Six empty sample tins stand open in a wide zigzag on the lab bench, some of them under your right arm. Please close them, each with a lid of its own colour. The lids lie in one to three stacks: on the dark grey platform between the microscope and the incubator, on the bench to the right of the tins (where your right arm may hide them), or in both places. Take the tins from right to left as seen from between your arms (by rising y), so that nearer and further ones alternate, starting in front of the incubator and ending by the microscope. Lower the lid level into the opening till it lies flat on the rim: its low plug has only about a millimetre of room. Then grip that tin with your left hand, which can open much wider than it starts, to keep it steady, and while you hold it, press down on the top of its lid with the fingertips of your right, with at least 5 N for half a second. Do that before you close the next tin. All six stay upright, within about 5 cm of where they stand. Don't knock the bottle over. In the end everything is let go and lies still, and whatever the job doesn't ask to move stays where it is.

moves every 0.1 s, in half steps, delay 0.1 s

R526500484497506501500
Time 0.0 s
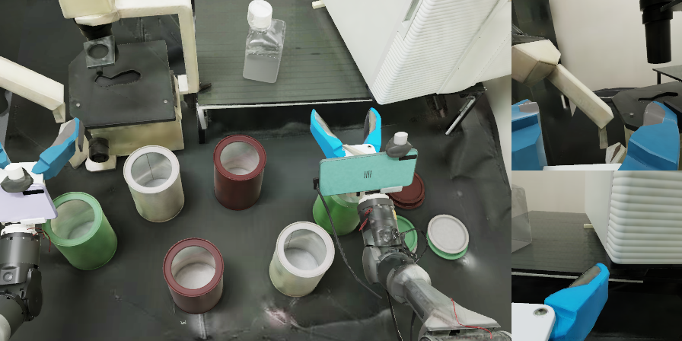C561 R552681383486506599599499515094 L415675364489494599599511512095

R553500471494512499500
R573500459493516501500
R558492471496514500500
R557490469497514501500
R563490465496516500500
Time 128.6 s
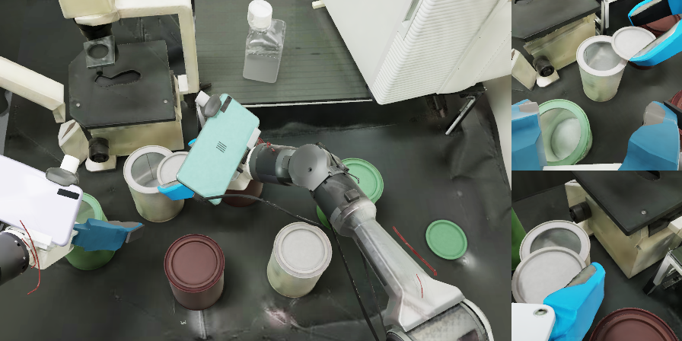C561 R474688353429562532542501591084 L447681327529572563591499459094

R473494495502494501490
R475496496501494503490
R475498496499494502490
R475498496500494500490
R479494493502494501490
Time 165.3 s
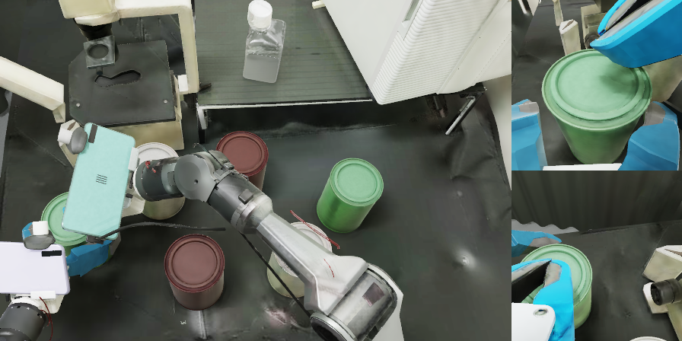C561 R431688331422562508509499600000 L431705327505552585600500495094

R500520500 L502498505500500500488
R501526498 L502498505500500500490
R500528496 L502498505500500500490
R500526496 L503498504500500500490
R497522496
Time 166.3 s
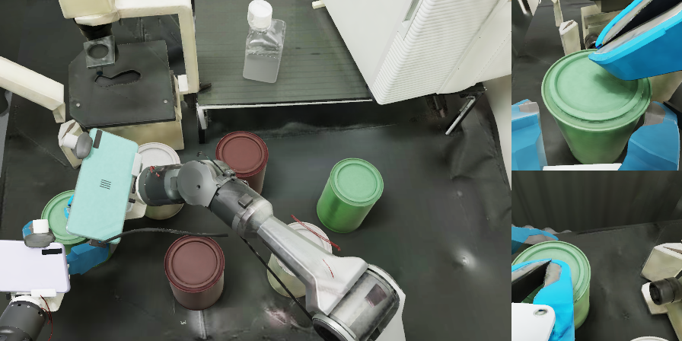C561 R431691332421560510511498599000 L431705327505552585600500495093

R505544491497496494500
R505542491497496494500
R506542489497496494500
R506542489497496494500
R506542489495496493500
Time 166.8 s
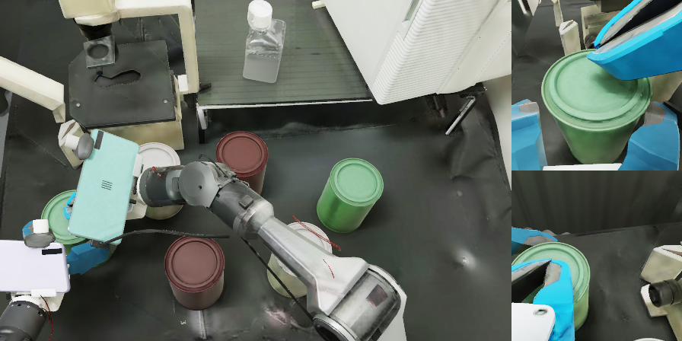C561 R430691332420559510510497599000 L431705327505552585600500495093

R507542490496496491500
R507540490495496493500
R506538489495496493500
R506536489497496494500
R506534492497498494500
R506532492497498494500
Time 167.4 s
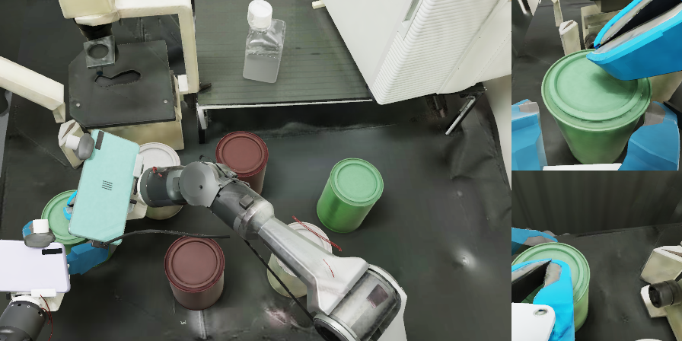C561 R430691332419558510510497599000 L431705327505552585600500495093

R505530491497498494500
R505530491497498494500
R505530491497498494500
R505530491497498494500
R506530492497498494500
R505530491497498494500
R505530491497498494500
R506530492497498494500
R505530491497498494500
R505530491497498494500
R505524494497498494500 L500500500500500500514
R505520491497498494500
R504490493497498494500
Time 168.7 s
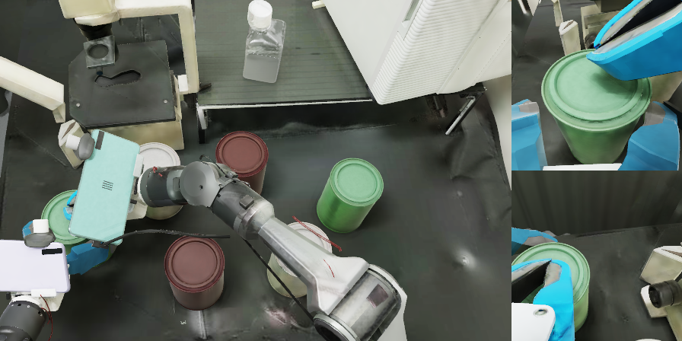C561 R430691332419558510510497599000 L431705327505552585600499495094

R505460496497498494500
R503454495
R501426494 L495482484
R497396496 L494462468
R495400502503504508500 L494468472
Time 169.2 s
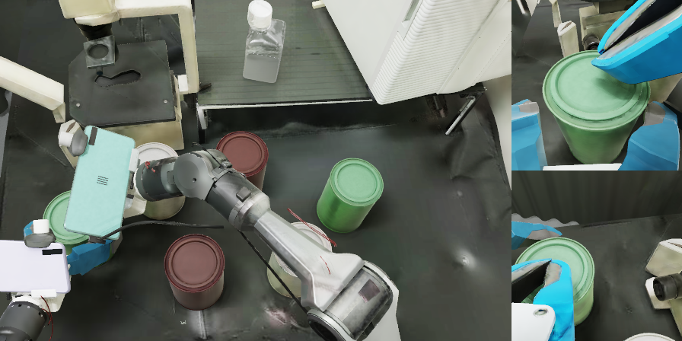C561 R432691330425565505507500600000 L432703326505552585600499494094

R491408504505504512500 L493484483
R488422505506504514500 L493500492
R487428502506504514500 L494502495
R487428504506504514500 L495500497
R487428504506504514500 L495500497
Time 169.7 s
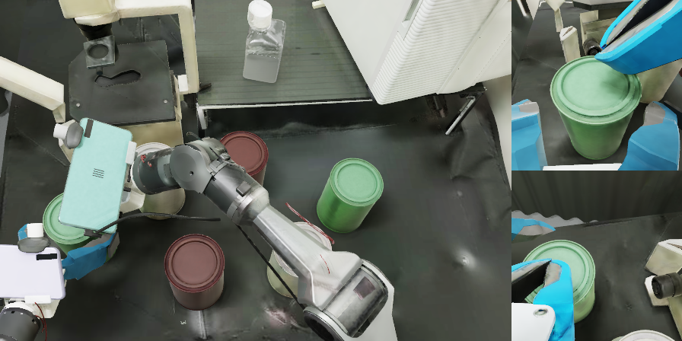C561 R433688330426567505508501600000 L431700324505552585600499494094

R488434505506502514500 L495500497
R492448503506502510500 L496500498
R493466501503502506500 L497472489
R495484502 L497444480500502500500
R498496504 L498436478
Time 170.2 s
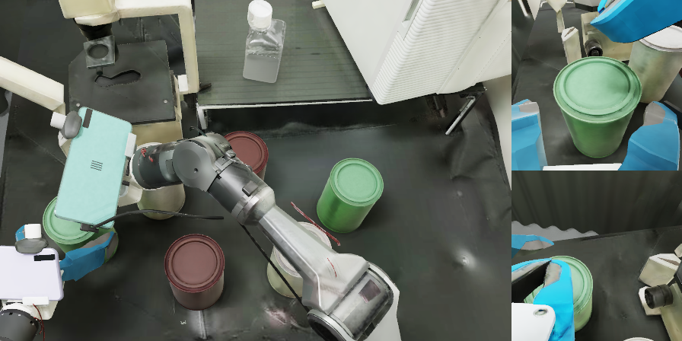C561 R432680331423563507509499600000 L431699323505552585600500494094

R518488500 L501434469
R540476496500502500500 L501438460
R542474493 L501450460
R554478492499504497540 L498466447
R556488488497502496540 L498480438
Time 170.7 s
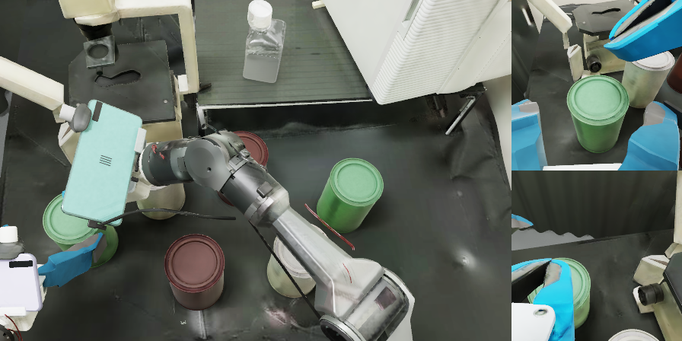C561 R435674331421561510511498599000 L430684317506551586600500493094

R555498486496502495540 L499488436
R540506489497500496540 L502494458
R535512489497500496540 L501496467
R531516489497500496531 L501494469
R530514491497500496514 L501496469
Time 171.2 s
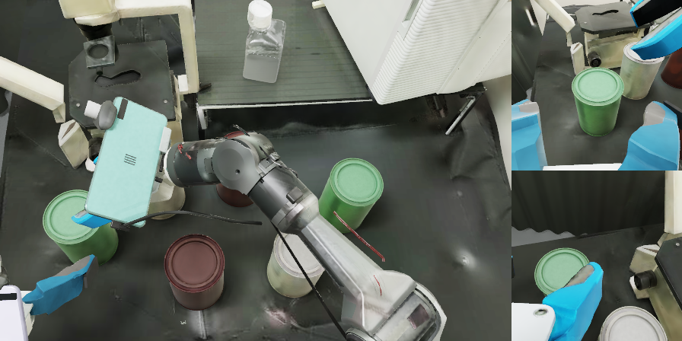C561 R444670330422561512514498599084 L429680306506551586600500494094

R525510495 L501496471
R522508498 L500496478
R520510497 L501496480
R520512497 L502496483
R519512494499500497500 L502496483
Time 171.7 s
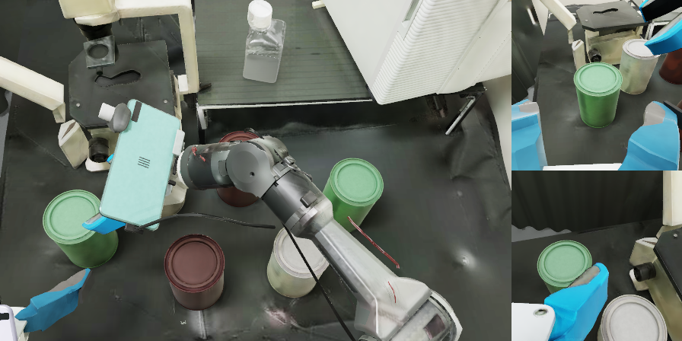C561 R448670330422561513515498599093 L429679300505551586600500494094

R519512494 L502498483
R513510496 L504498488
R509510500 L505498496
R504510500 L504498500
R503510499 L504498500
